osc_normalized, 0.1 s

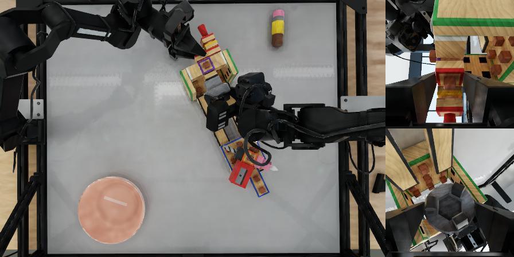R 83 -65 113, 47 63 -62, -36 78 52, 65. L 180 -24 112, -57 -82 -1, -1 2 -100, 31. Camera -5 -6 716, 1 1 -100, -1 -100 -1

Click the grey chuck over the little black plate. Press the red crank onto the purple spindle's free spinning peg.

[0.006, 0.007, -0.003, 0.000, 0.000, 0.000, 0.38, -0.004, 0.000, 0.000, 0.000, 0.000, 0.000, 1.00]
